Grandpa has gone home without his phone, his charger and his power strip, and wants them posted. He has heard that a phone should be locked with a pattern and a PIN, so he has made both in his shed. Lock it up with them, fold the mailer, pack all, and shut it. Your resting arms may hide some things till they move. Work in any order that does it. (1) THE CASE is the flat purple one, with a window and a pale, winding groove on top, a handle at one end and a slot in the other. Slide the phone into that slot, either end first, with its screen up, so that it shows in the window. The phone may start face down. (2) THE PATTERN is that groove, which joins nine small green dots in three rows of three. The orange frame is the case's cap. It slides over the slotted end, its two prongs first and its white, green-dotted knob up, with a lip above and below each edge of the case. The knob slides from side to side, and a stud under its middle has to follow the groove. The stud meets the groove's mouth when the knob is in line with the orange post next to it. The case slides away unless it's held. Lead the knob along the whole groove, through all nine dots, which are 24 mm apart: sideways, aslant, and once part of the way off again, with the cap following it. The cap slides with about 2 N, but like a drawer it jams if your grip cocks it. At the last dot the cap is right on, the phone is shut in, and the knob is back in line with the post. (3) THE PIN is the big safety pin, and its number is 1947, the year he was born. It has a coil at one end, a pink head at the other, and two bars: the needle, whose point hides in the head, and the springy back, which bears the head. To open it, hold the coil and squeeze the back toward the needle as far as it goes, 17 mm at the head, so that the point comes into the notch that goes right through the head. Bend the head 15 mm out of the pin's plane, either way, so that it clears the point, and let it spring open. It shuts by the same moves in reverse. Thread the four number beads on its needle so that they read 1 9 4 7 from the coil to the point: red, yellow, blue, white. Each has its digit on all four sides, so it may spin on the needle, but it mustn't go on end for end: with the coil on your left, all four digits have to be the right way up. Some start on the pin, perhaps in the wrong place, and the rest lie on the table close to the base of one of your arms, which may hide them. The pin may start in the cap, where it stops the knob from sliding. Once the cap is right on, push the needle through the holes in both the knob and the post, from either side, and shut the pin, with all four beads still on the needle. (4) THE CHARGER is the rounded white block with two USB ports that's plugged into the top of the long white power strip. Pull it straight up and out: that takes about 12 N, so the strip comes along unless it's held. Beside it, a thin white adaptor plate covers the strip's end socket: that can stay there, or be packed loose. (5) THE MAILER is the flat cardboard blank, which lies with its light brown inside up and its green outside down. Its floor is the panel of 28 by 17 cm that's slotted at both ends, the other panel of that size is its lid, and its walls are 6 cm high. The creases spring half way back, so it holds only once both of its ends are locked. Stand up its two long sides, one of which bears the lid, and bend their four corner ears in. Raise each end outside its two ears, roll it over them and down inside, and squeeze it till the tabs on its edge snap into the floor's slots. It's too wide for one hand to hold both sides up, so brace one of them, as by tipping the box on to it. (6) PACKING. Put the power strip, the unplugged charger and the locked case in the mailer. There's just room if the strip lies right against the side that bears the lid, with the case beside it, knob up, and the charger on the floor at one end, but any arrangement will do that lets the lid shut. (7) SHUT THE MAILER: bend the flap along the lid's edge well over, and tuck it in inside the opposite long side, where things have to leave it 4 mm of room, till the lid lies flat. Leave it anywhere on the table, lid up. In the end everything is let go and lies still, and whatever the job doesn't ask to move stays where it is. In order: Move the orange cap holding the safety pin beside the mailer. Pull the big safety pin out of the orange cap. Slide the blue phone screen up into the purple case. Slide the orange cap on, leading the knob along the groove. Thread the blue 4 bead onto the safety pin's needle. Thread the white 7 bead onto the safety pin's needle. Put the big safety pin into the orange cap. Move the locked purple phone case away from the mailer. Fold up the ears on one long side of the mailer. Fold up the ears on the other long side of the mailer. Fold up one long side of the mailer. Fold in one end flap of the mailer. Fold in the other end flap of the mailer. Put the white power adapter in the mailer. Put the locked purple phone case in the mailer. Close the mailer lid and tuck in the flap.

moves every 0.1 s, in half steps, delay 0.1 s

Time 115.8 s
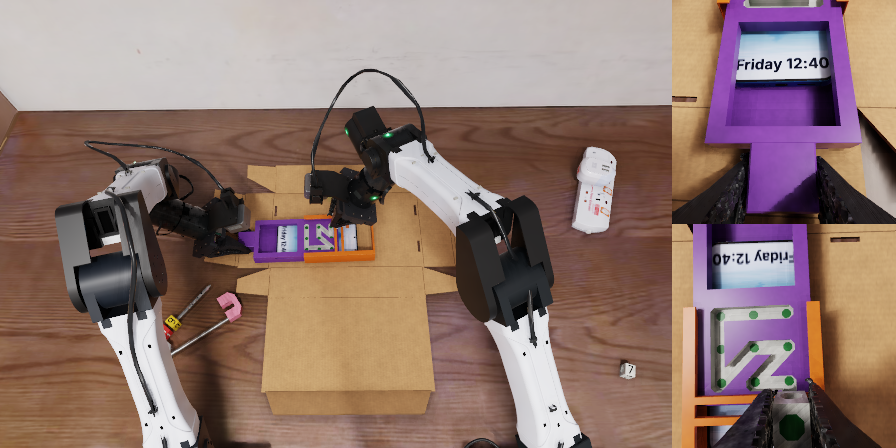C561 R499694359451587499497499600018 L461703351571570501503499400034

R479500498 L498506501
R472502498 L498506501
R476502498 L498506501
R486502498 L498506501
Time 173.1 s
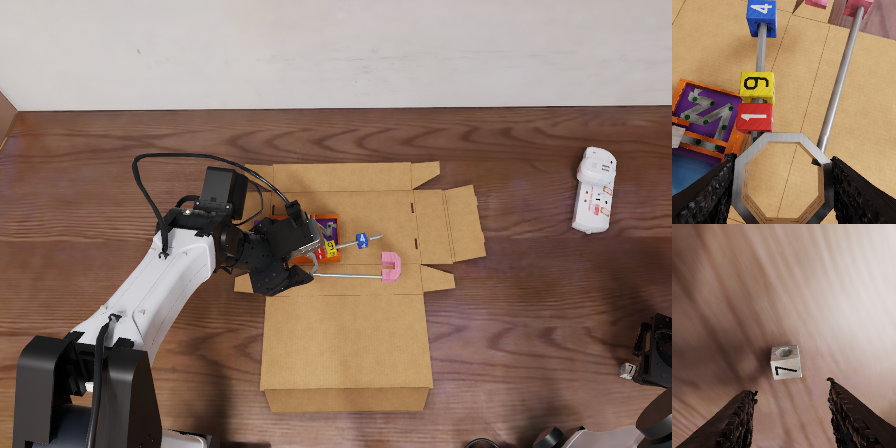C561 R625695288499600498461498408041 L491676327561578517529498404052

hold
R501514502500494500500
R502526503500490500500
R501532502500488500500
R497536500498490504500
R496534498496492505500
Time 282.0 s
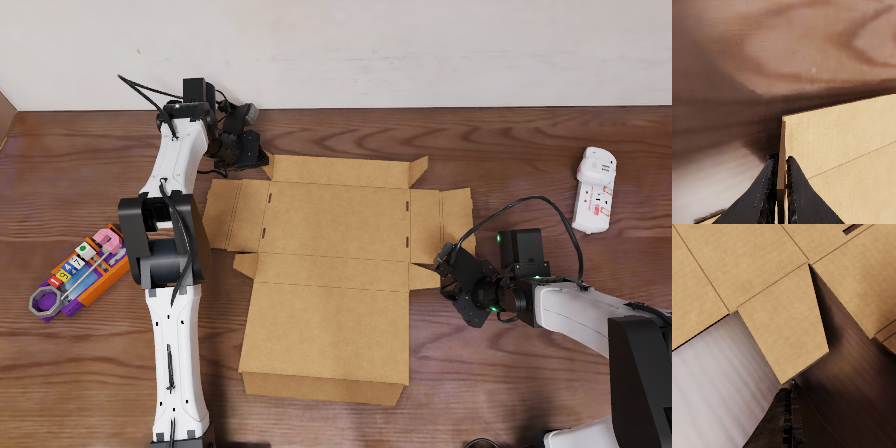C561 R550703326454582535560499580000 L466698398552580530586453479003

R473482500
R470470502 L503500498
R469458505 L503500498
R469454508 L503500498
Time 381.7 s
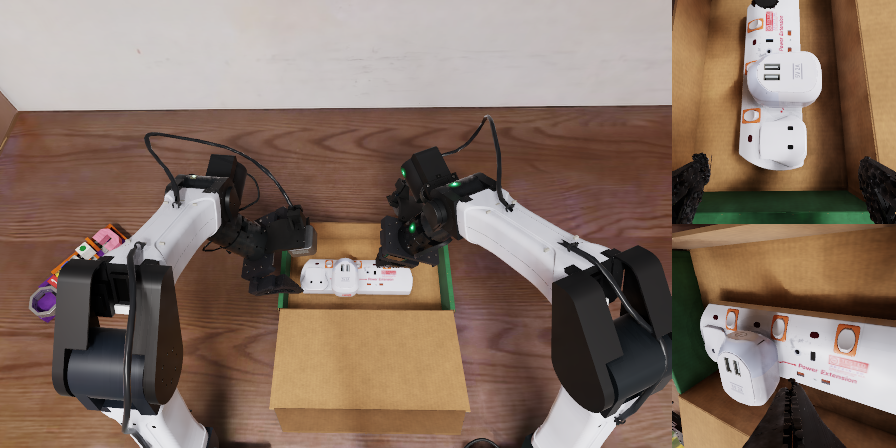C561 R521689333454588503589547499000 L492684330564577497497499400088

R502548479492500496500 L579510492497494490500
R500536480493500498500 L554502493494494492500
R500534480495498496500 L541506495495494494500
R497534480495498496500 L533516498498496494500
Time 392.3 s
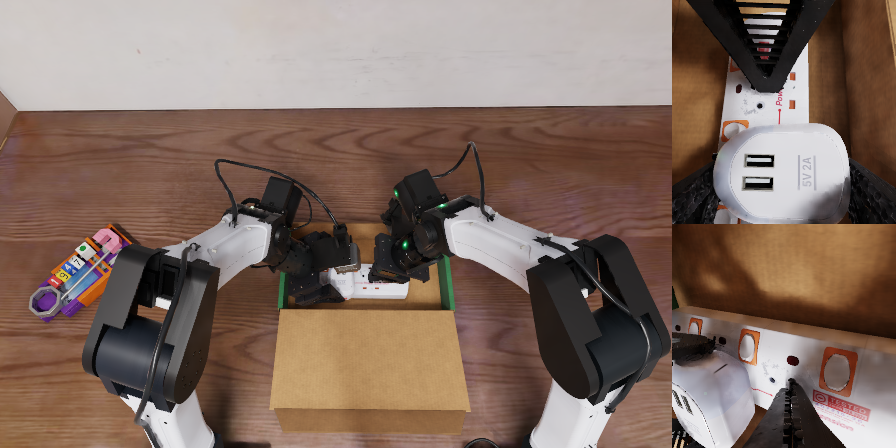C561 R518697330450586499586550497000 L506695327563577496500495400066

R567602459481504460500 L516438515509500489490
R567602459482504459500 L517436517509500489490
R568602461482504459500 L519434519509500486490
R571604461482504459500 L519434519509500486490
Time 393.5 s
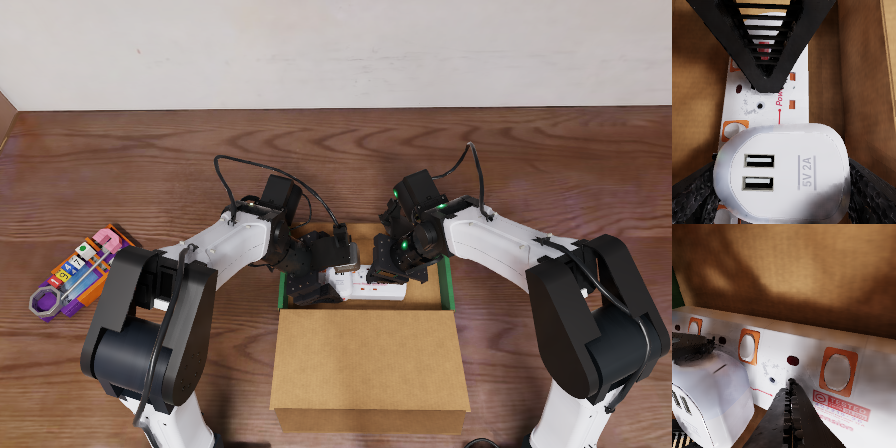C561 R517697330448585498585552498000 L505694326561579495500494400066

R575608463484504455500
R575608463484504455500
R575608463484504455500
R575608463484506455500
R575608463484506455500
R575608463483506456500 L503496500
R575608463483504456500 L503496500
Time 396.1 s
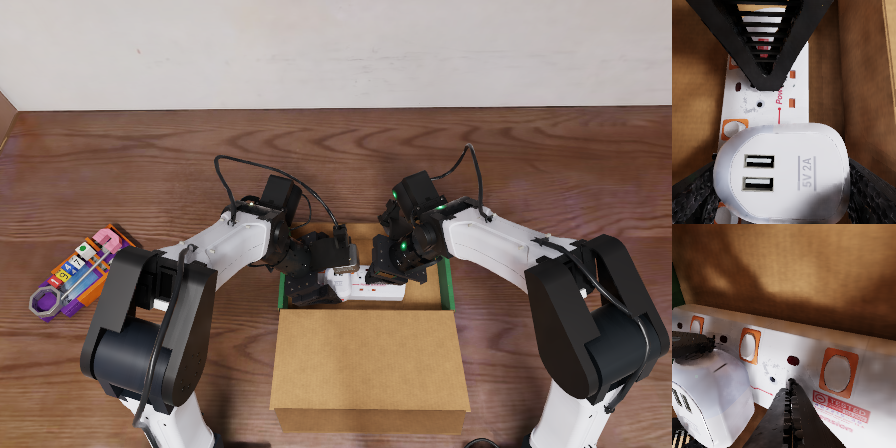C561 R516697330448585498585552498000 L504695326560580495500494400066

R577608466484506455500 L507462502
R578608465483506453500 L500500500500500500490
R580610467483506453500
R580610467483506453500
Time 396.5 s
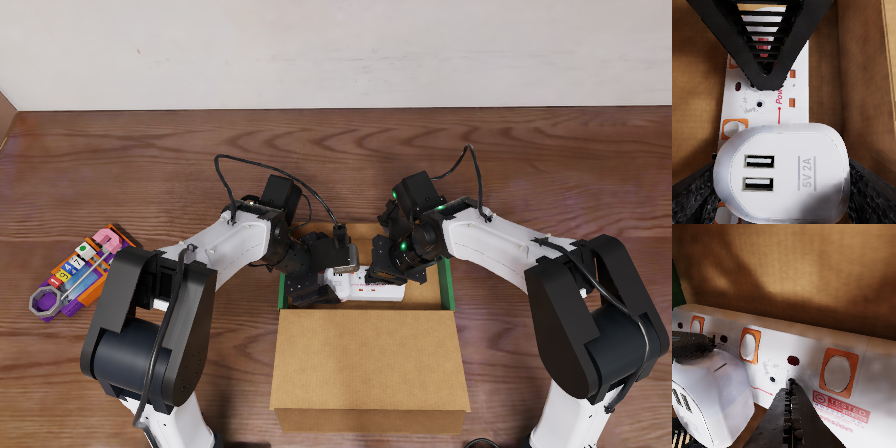C561 R516697329447585498585553498000 L504695326559580495500493400066

R578610468484506455500
R578610468484506455500
R580610467483506453500
R580610467483506453500
R580610467483506453500
R580610467483506453500
R580610467483506453500
R578610468486506453500
R578610468486506453500
R580610467483506453500
R580610467483506453500
R580610467483506453500 L502494499
R580610467483506453500 L502492499
R580610467485506452500 L502490499
R578610468486506453500 L502486499
R580610467483506453500 L502484499
R580610467483506453500 L502482499
R580610467483506453500 L500480500
R580610467485506452500 L500478500
R580610467485506452500 L503476500
R580610467483506453500 L503472500
R580610467483506453500 L503470500
R581610468485506452500 L503470500
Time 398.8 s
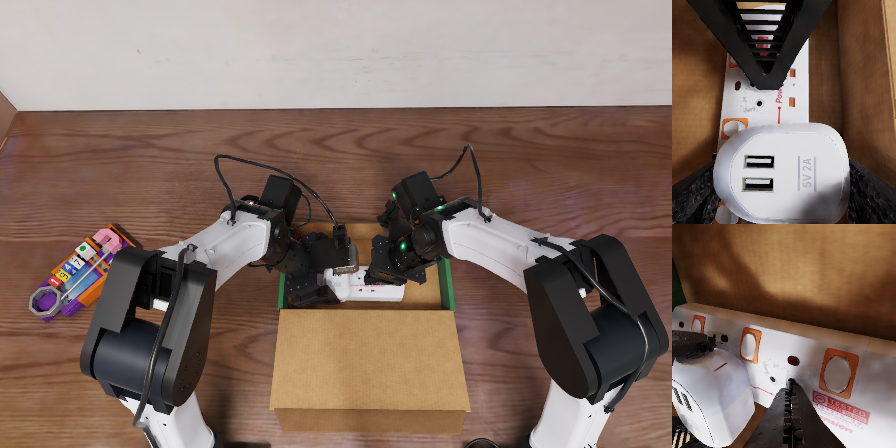C561 R516697329447585497585553498000 L503695326559581494500493400066

R581610468485506452500 L504470502
R581610468485506452500 L504466502
R581610468485506452500 L504464502
R582610470485506452500 L500500500500500500490
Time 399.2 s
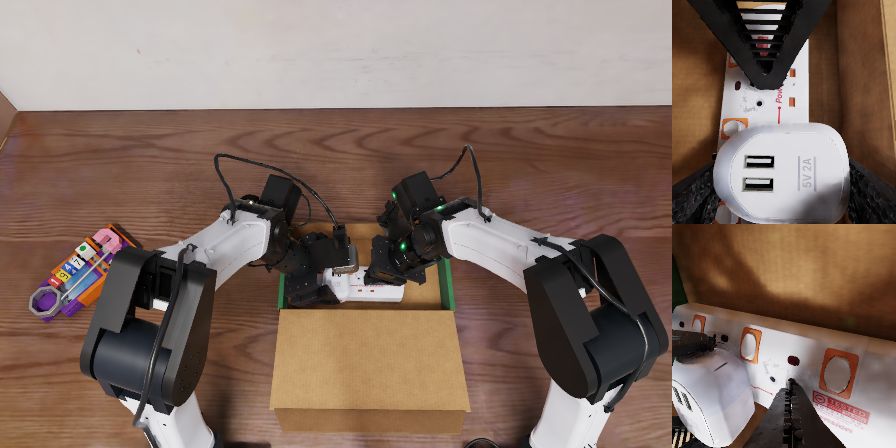C561 R516697329446584497584554498000 L503694325558581494500492400066

R584610469486506451500 L500500500
R584610469486506451500
R584610469486506451500
R584612469486506451500
R584612469486506451500
R584612469486506451500
R584612469486506451500
R584612469486506451500
R584612469485506449500
R584612469485506449500
R585612470486506451500
R587612466485506449500
R586616465484506447500
R586618465484506447500
R587622466485506449500
R587624466485506449500
R587626464484506447500
R587628464484506447500
R588628465484506447500
R588630465484506447500
R588630465484506447500
R587630464484506447500
R588632465484506447500
R588632465484506447500
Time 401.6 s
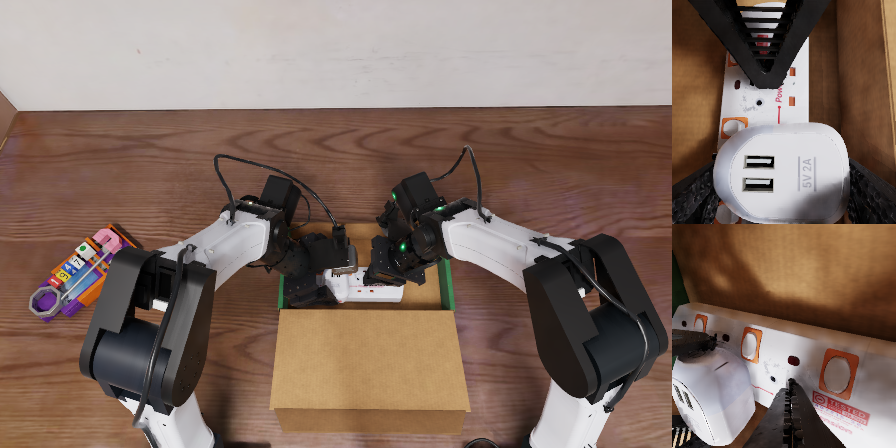C561 R515697329446584497584554498000 L503695325558581494500492400066

R588632465484506447500 L503496500
R500500500500500500500 L503496500
L503496500
R507514492 L503496500
R508516494496500495500 L503496500
R508516494496500495500 L503496500
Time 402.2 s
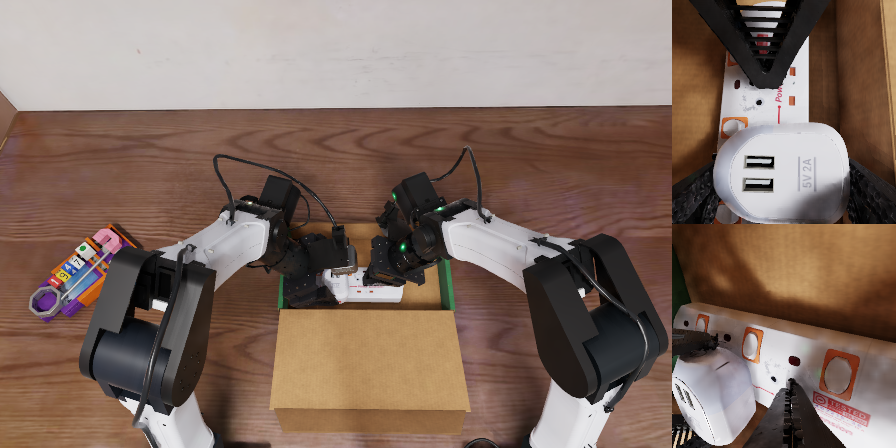C561 R515697329445584497584555498000 L503695325558581494501492400066

R515522487493502490500 L504496502
R521532482491502487500 L504496502
R527542476488502484500 L502496503
R533552471486502481500 L502496503
R532558472486502481500 L504496505
R537566466484502477500 L504496505
R542576462482502476500 L504496505
R544584458481502474500 L504496505
R547590456479502471500 L504496505
R550594453478504469500 L504496505
R553600451476504468500 L504496505
R554606448474504467500 L504496505
R554608448475502466500 L504496505
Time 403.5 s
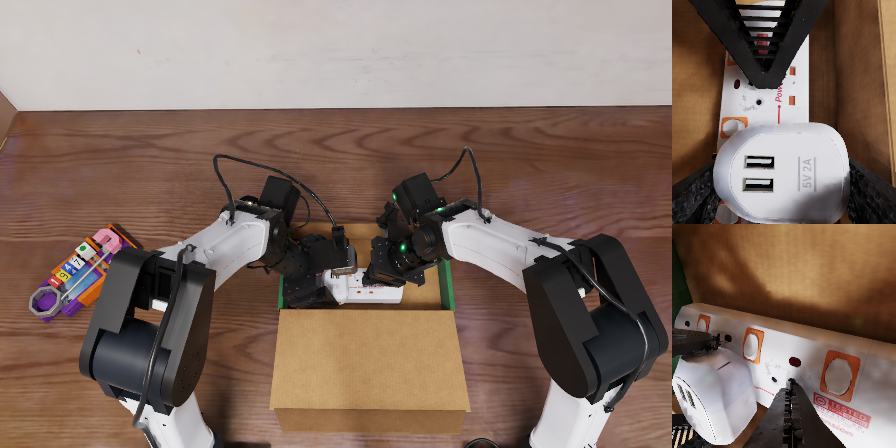C561 R515697329445583496583555498000 L503695325558581493501491400066

R555606450476502468500 L504496505
R555606450476502468500 L504496505
R555610450478502466500 L502496503
R555612450477502465500 L502496503
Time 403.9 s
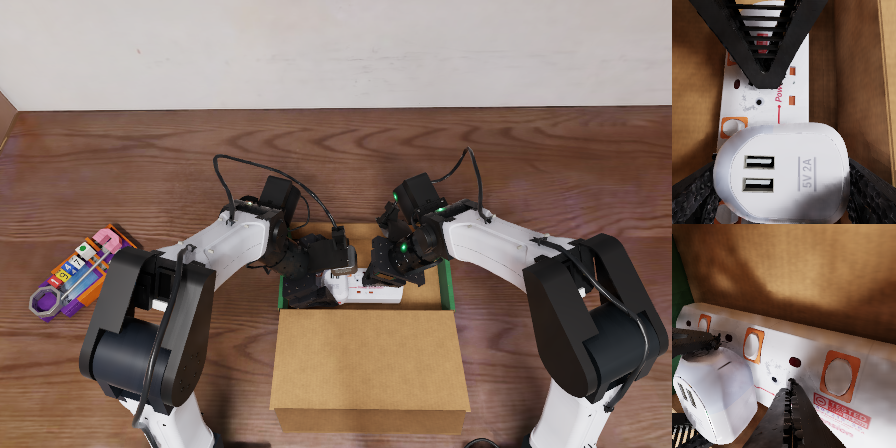C561 R515697329443582496582557498000 L503695325558581493501491400066

R555614450477502465500 L504496502
R555614450479502464500 L502496503
R555616450477502462500 L502496503
R557620449477502462500 L504496502
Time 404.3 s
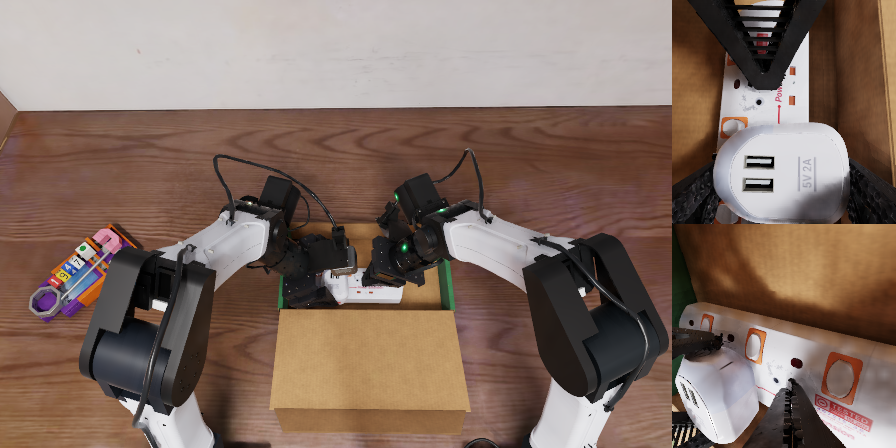C561 R515697329442581496582558498000 L502695325558581493501491400066

R557620449477502462500 L504496502
R557622449476502460500 L504496502
R560622449478502459500 L504496502
R561622448477502458500 L504496502
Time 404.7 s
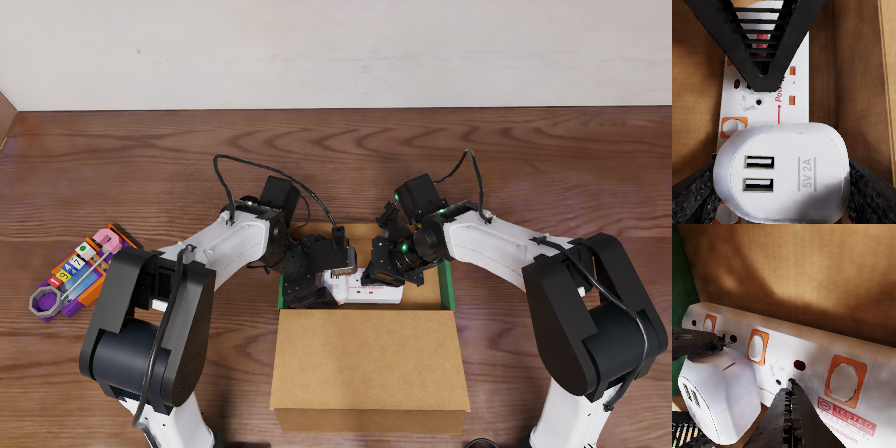C561 R514697329441581496581559498000 L502695325558581493500492400066

R561624448477502458500 L504496502
R561624448477502458500 L504496502
R561626448477502458500 L504496502
R561626448477502458500 L504496502
R561628448477502458500 L504496502
R561628448478502456500 L503496500
R561628448478502456500 L504496502
R563628447478502456500 L504496502
R563628447478502456500 L504496502
R563628447478502456500 L504496502
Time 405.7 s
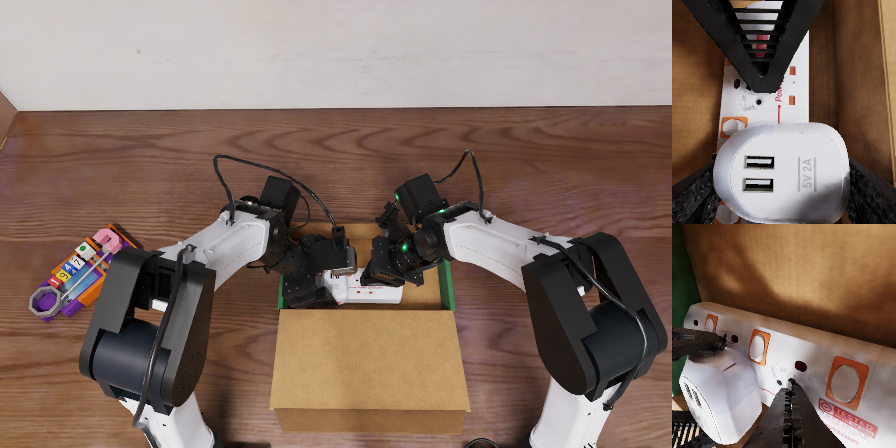C561 R514697329440580496580560498000 L502695325558581493500492400066

R563628447477502455500 L504496502
R500500500500500500500 L504496502
L504496502
R506516491495500496500 L504496502
R506514491495500496500 L504496502
R509512491495500496500 L504496502
R509510491496500495500 L504496502
R509510491496500495500 L504496502
R511508492 L504496502
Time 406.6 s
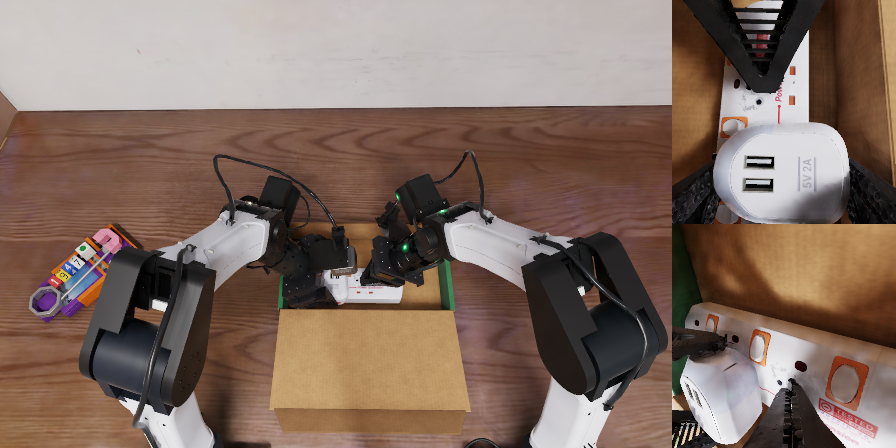C561 R514697329440580496580560498000 L502695325558581493501491400066

R511506492 L503496500
R511506492 L501496502
R515510487494500492500 L501496502
R521522482492500489500 L502496503
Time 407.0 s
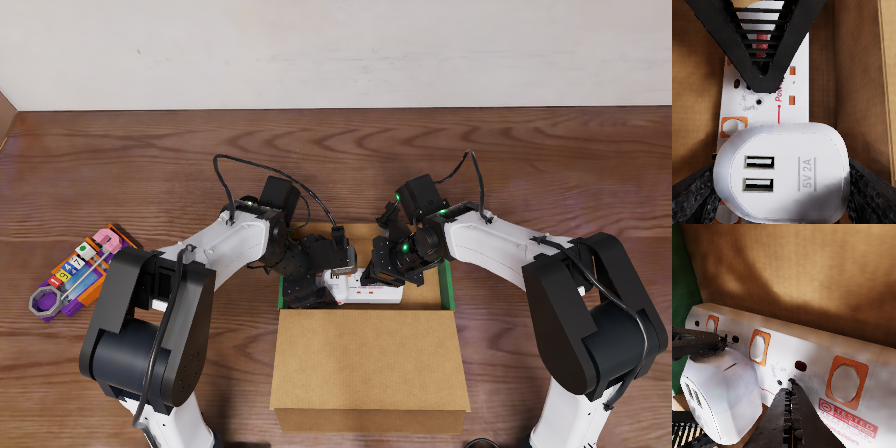C561 R514697329440580496580560497000 L503695324558581493501490400066

R526532478489500485500 L502496503
R530542476490502483500 L502498506
R531548475490502483500 L500498507
R536556471487502479500 L500498507
R538564467485502476500 L500496507
R541570465482502476500 L500498507
R545576463483502473500 L500496507
R548582460482502471500 L500498507
R546586461483502473500 L500496507
R546586464483502473500 L500496507
R546588464483502473500 L500498507
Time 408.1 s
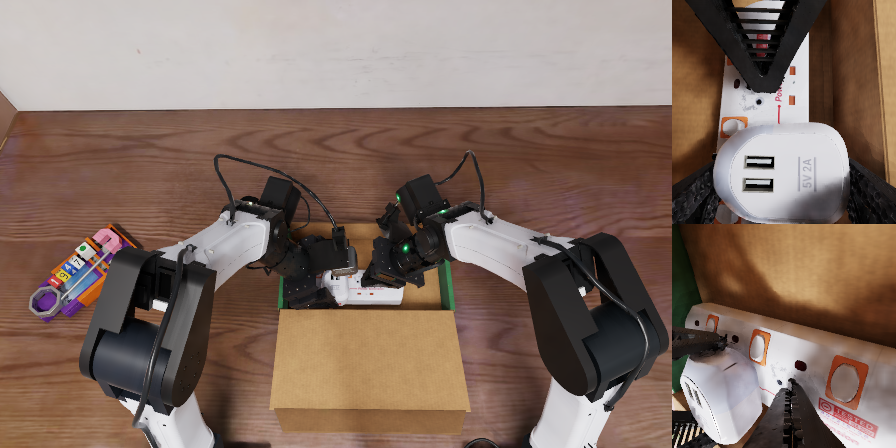C561 R514697328440580495580560497000 L503695324558581492501490401066

R546590461482502471500 L500496507
R546594461482502471500 L500496507
R546596461482502471500 L500496507
R546596461483502470500 L500498507
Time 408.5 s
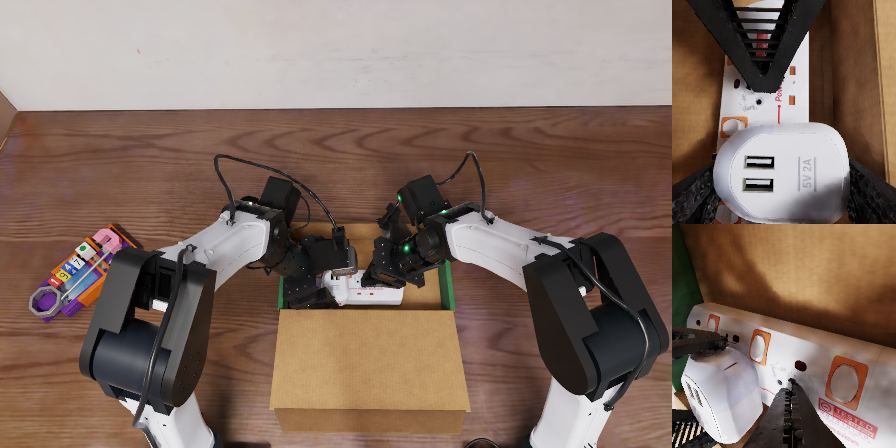C561 R514697328439579495579561497000 L503695324558581492501490401066

R546598461482502469500 L500498507
R546598461484502467500 L502498506
R546598461484500467500 L500498507
R546598461482502466500 L500498507
R546598461482502466500 L500498507
R547598463484500467500 L502498506
R546598461484500467500 L502498506
R545598463484500467500 L502496506
R546598464484500467500 L500498507
R546598464484500467500 L500498507
R546596464484500467500 L502498506
R546598464485500466500 L502496506
R546598464485500466500 L501498504
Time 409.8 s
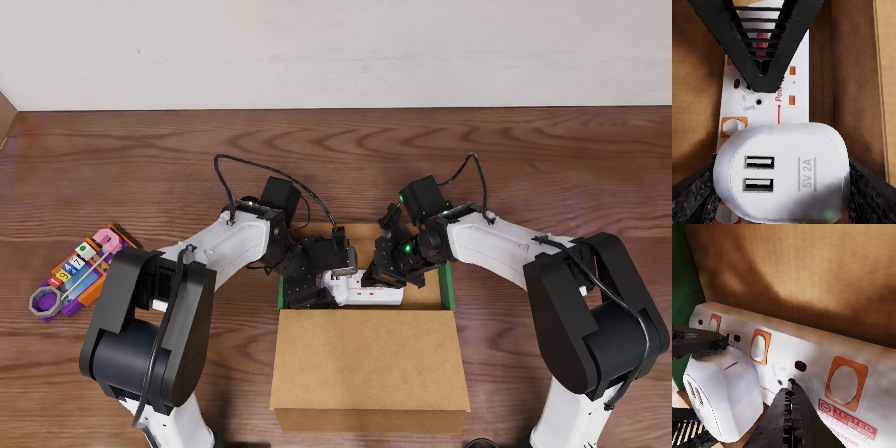C561 R514697328438578495578562496000 L503695324558581492501490401066

R546600464485500466500 L502494506
R546600464485500466500 L502486506505500496490
R546600464485500466500 L503476508505500494490
R546600464485500466500 L504470509504500492490
R546600464485500466500 L504462509506500491490
R546600464485500466500 L505456514509502489490
R547602463485502466500 L508452514509502486490
R547602463485502466500 L509448516510502483490
R550602463484502465500 L512444516511502482490
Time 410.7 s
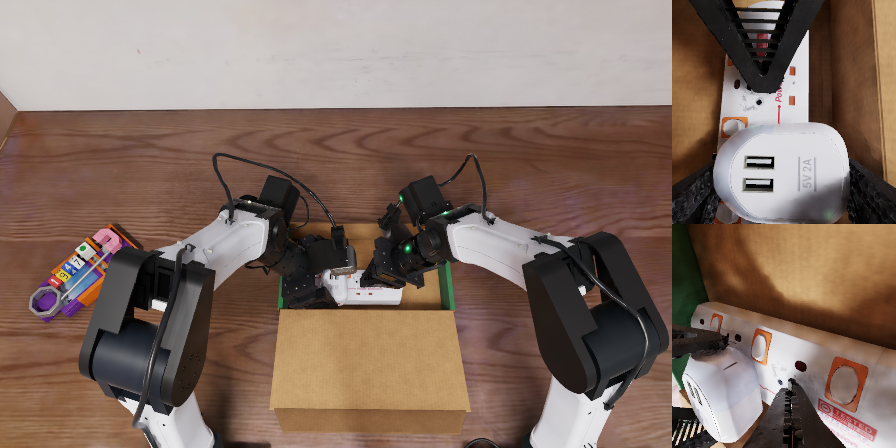C561 R514697328436577495577564497000 L502694324558581492501489401066

R550604463485502462500 L515440517512500479490
R550602463485502462500 L511460512509502486490
R550602463485502462500 L488504501
R550602463485502462500 L477528499495496514490
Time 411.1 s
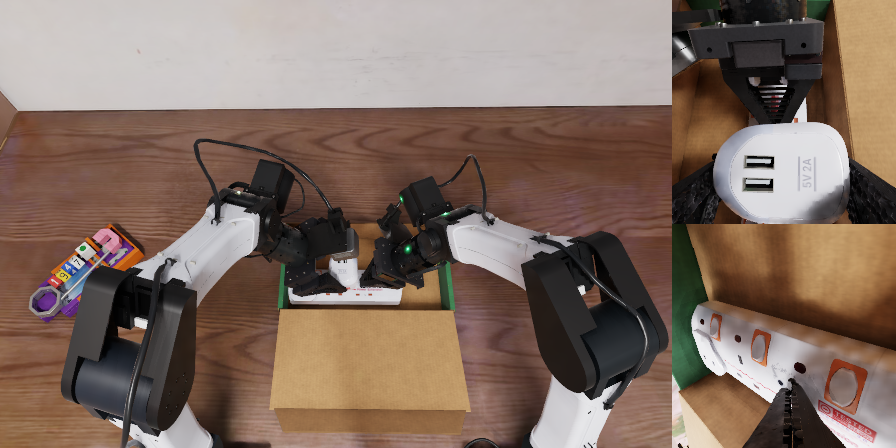C561 R514697328436577495577564497000 L507680326570571495498495400066

R550604463485502462500 L473530500497496517490
R550604463485502462500 L471528504499496518490
R550604463485502462500 L471524504500496520490
R550606463485502462500 L470522507501496519490
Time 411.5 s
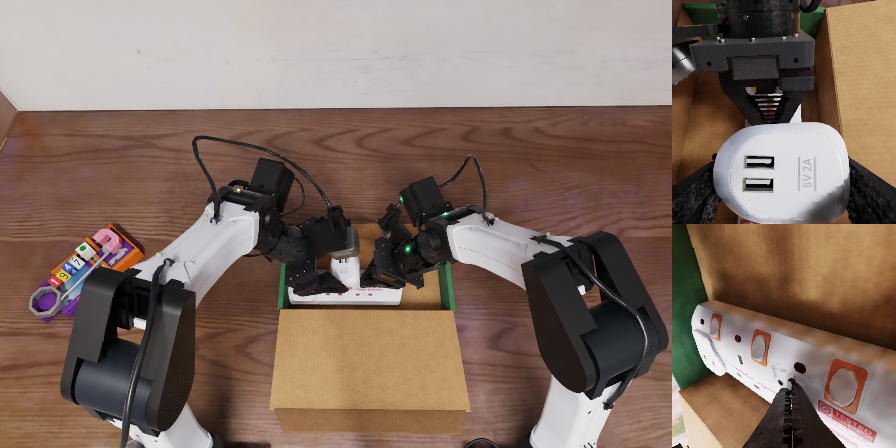C561 R514697328436577495577564497000 L507679325571570494498494400066

R550606463485502462500 L470520507501496519490
R550606463485502462500 L472522506500496520490
R550606463485502462500 L470522507500496520490
R550606463485502462500 L470522507501496519490
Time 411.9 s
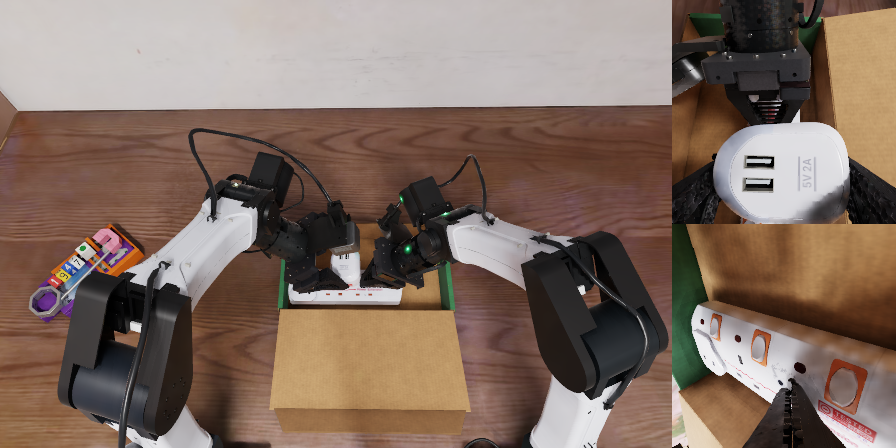C561 R514697328436577495577564497000 L508675325571570494498493400066

R550606463485502462500 L469524505501496519490
R550606463485502462500 L469522505501496519490
R550606463485502462500 L470522507500496520490
R550606463485502462500 L470522507500496520490
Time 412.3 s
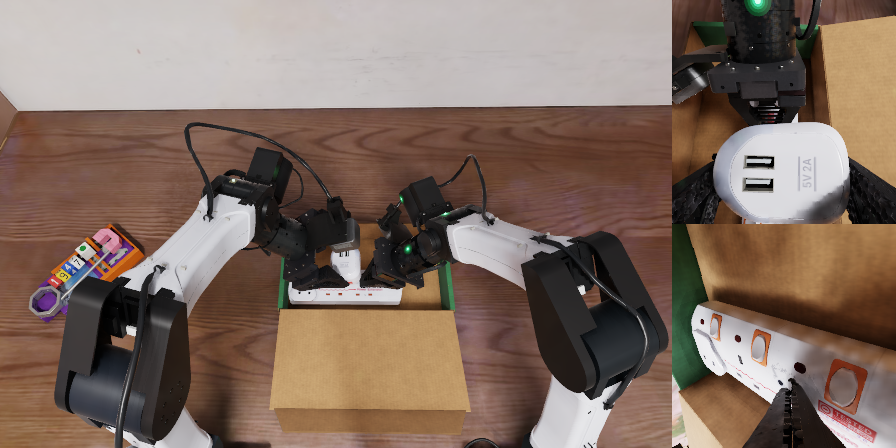C561 R514697328436577495577564497000 L508672325571570494498493400066

R550606463485502462500 L471522508501496519490
R550608463485502462500 L470524507501496519490
R550608463485502462500 L470522507501496519490
R550608463485502462500 L470522507500496520490
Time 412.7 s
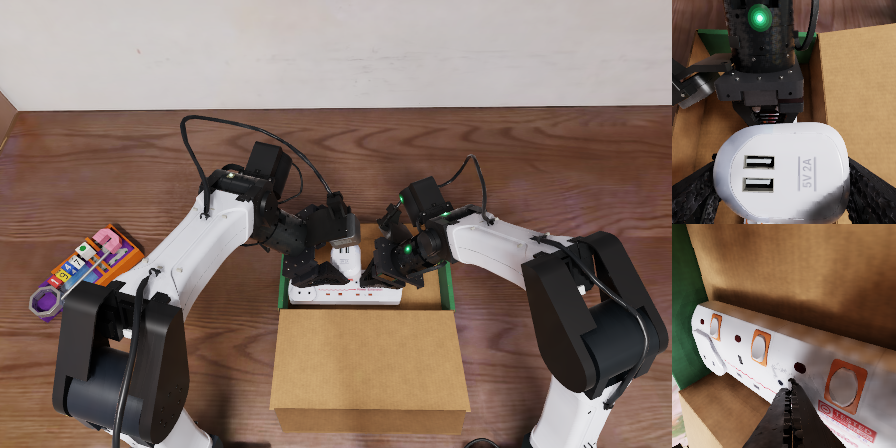C561 R514697328436577495577564497000 L508669325571570494498494400066

R550608463485502462500 L470522510500496520490
R550608463485502462500 L470524510503496520490
R550606463485502462500 L470524510503496520490
R550606463485502462500 L469530508500496520490
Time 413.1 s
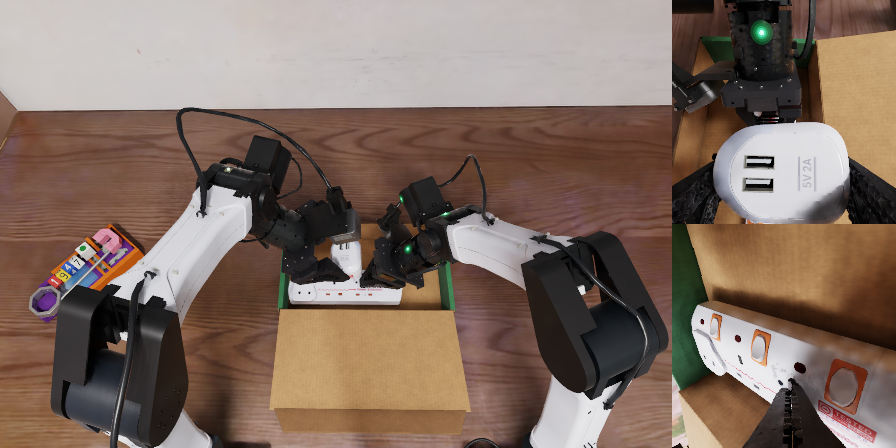C561 R514697328436577495577564497000 L508666325571570494498494400066

R550606463485502462500 L470534510500496520490
R550606463485502462500 L470540510500496520490
R550606463485502462500 L470542510500496520490
R550606463485502462500 L469542508500496520490
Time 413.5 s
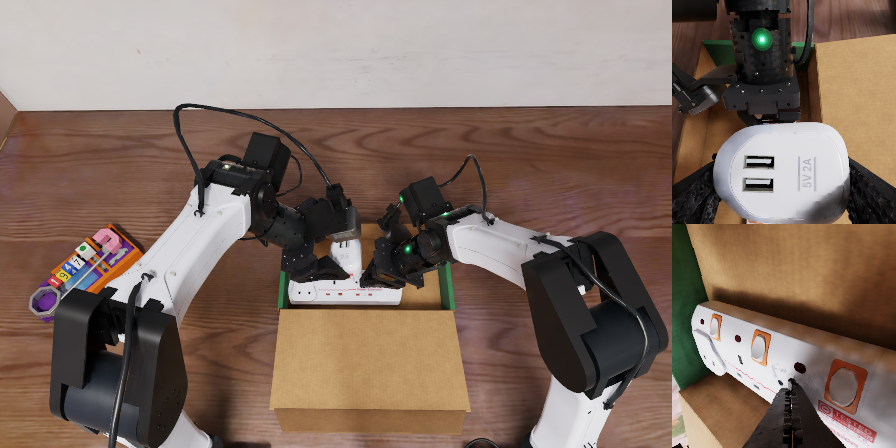C561 R514697328436577495577564497000 L508665325571570494497494400066

R550606463485502462500 L470542510500496520490
R550606463485502462500 L500500500500500500490
R550608463485502462500
R550608463485502462500 L496508501
R550606463485502462500 L485526503498496511490
R550606463485502462500 L480540507497494517490
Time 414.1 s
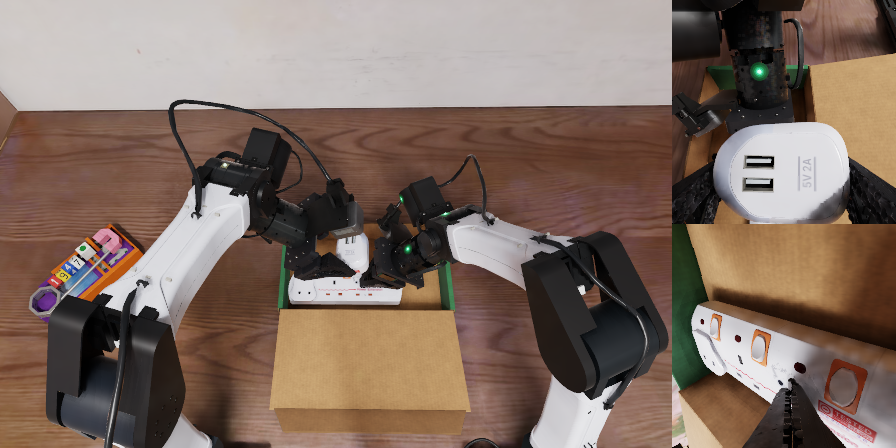C561 R514697328436577495577564497000 L510660324577564493495496400066

R550606463485502462500 L479542508496494518490
R550606463485502462500 L476544508497494520490
R550606463485502462500 L477544509497494520490
R550606463485502462500 L477544509497494520490
R550606463485502462500 L477544509497494520490
R550606463485502462500 L477544509497494520490
R550606463485502462500 L475544510497494520490
R550606463485502462500 L477544509497494520490
R550606463485502462500 L477544509497494520490
R550606463485502462500 L477544509497494520490
R550606463485502462500 L477544509497494520490
R550606463485502462500 L477544509497494520490
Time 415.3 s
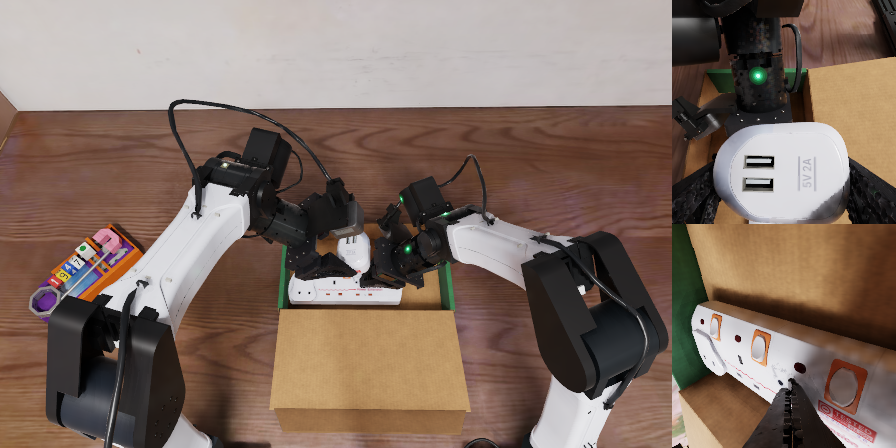C561 R514697328436577495577564497000 L511660324577564493495496400066

R550606463485502462500 L477542509496494518490
R550606463485502462500 L480538507496494515490
R550606463485502462500 L485532503497496512490
R550606463485502462500 L488528501497498510490
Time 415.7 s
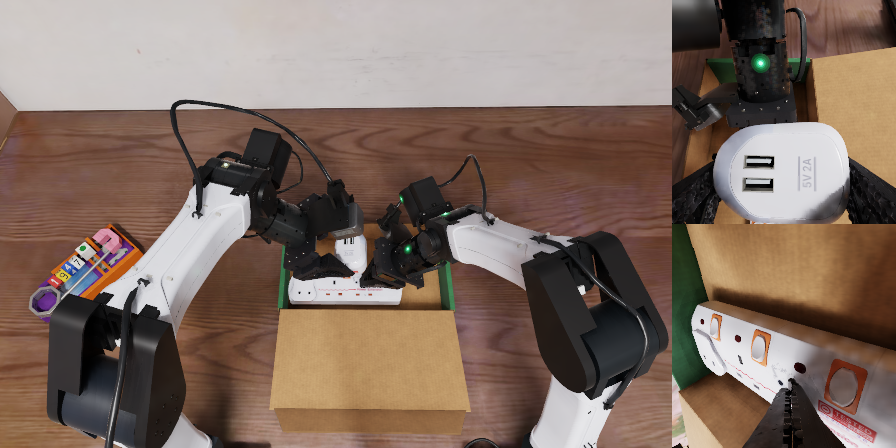C561 R514697328436577495577564497000 L509662325574567494496496400066

R550606463485502462500 L488526501496498508490
R550606463485502462500 L488526501496498508490
R550606463485502462500 L490526500496498508490
R550606463485502462500 L490526500496498508490
R550606463485502462500 L490526500496498508490
R550606463485502462500 L490526500496498508490
R550606463485502462500 L490526500496498508490
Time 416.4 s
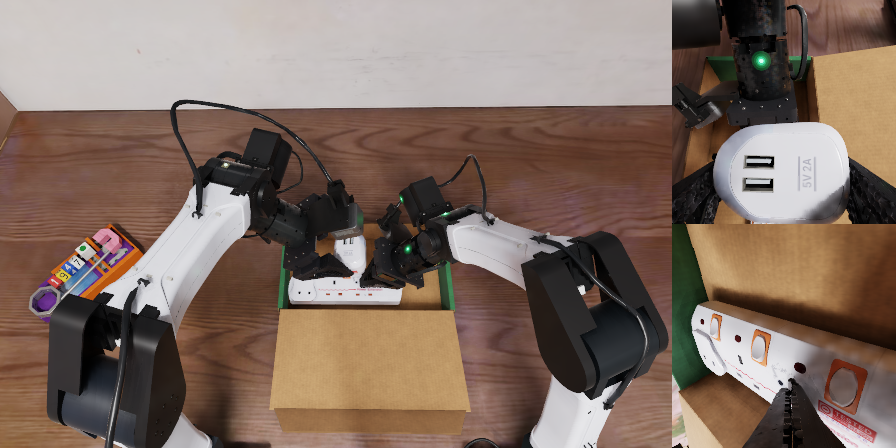C561 R514697328436577495577564497000 L509662325574568494496496400066

R550606463485502462500 L492524499496498508490
R550606463485502462500 L493520498496498505490
R550606463485502462500 L496514498
R550606463485502462500 L496510498
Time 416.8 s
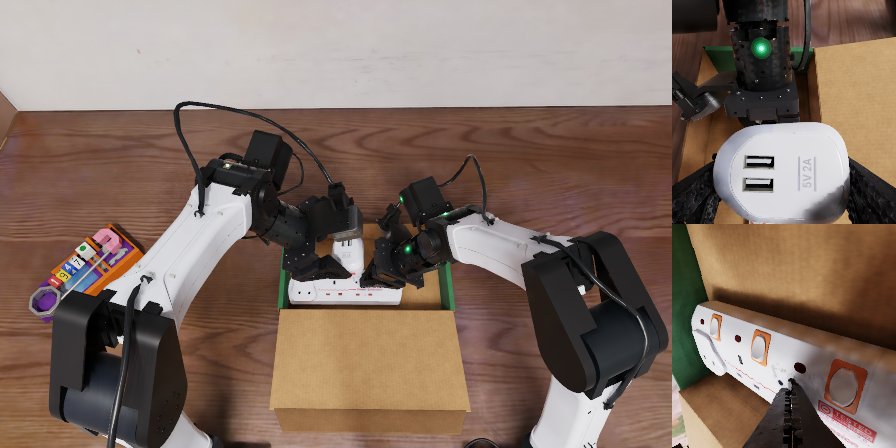C561 R514697328436577495577564497000 L508664325572569494497495400066

R550606463485502462500 L497506500
R550606463485502462500 L499506498
R538590475488502469500 L474516509498500504490
R525572484491500477500 L450526517500498507490
R516558491493500483500 L431534528503498510490
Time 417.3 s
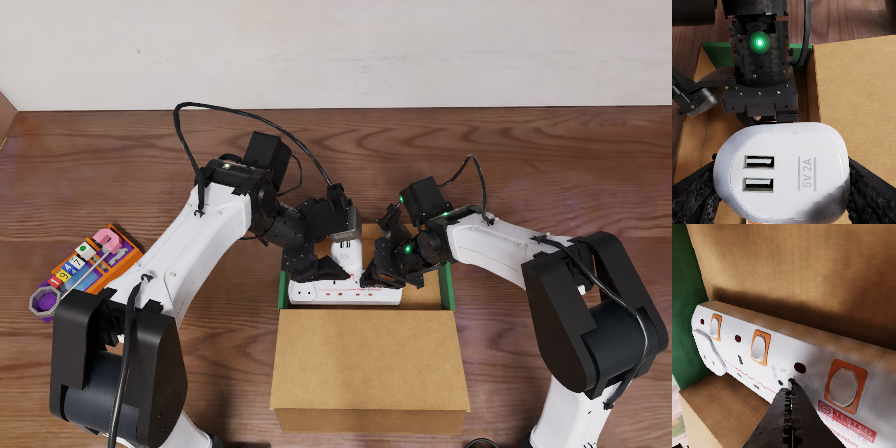C561 R514697328436577495577564497000 L505666325571570493498491400066

R508550497493500490500 L428530533508500511490
R504528499493500490500 L428528533509504513490
R504502499495500489500 L428524537513506511490
R506492508514478485500 L429520542515506511490
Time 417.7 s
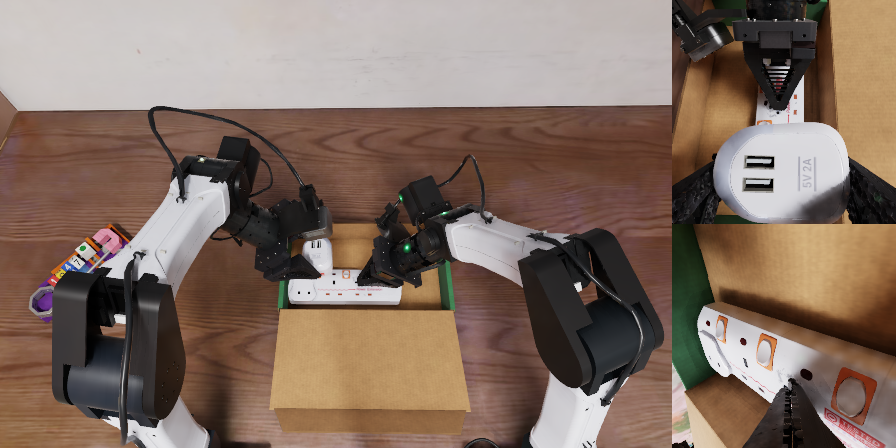C561 R513697328435576493576565496000 L493673329566575494501490400066

R503484520532456486500 L428520540515506511490
R497484540555434490500 L428520540514506512490
R490482551566420496500 L427522539514504512490
R489482553572414497500 L450512529511506509490
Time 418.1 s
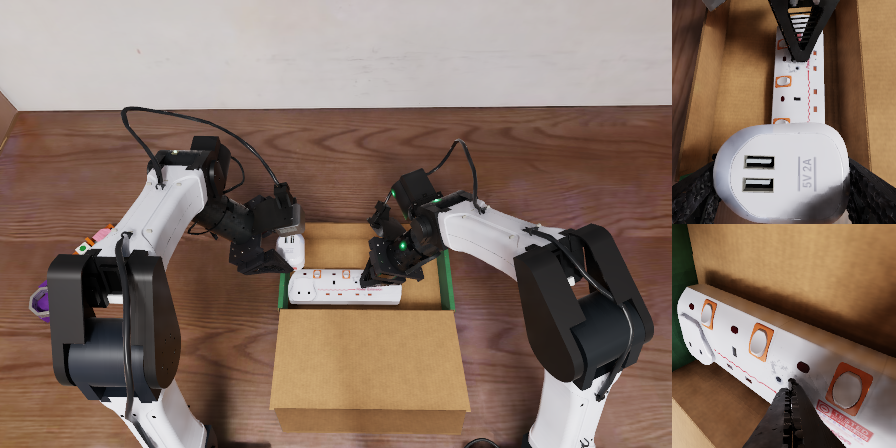C561 R514697330444582489579557523000 L482678334562578496502493400066

R488480551572410497500 L474502519510506507490
R488480548572408497500 L491494514510506503490
R488480551572406497500 L495490514508504501490
R489480550569406497500 L497490512508504501490
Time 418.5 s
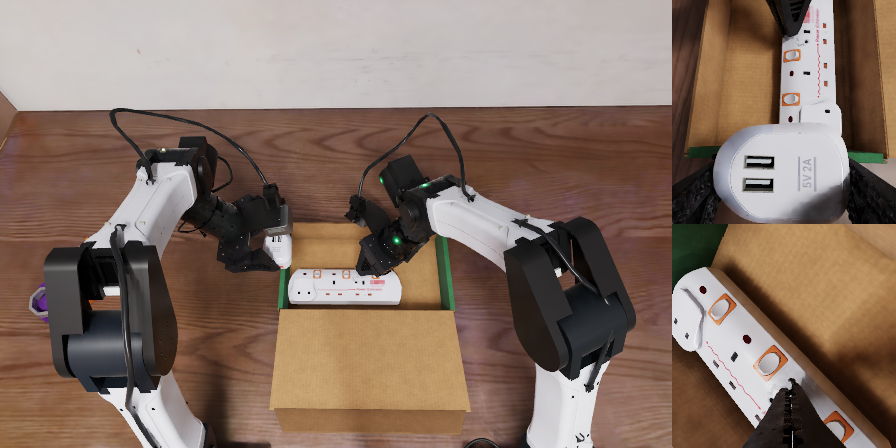C561 R512696335450586493560540569000 L479679335560580496501494400066

R489482550569406497500 L497490512507502500490
R488480548569406497500 L497490512507502500490
R487480547568408495500 L497490512506502501490
R490482537550432498500 L497490512506502501490
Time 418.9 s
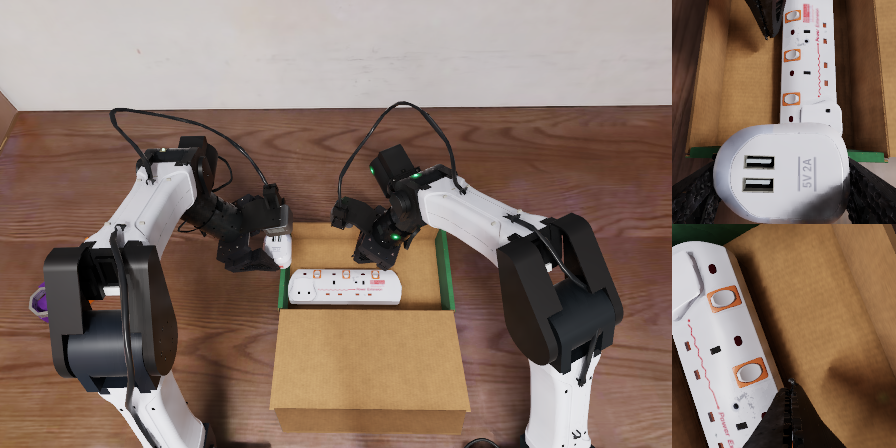C561 R511695340455589498523513596000 L479679335560580496501495400066

R491484529533458501500 L497490512507502500490
R493484525520476503500 L498492511506502501490
R491482521514486502500 L497492510506502501490
R491482521511492505500 L497492510506502501490
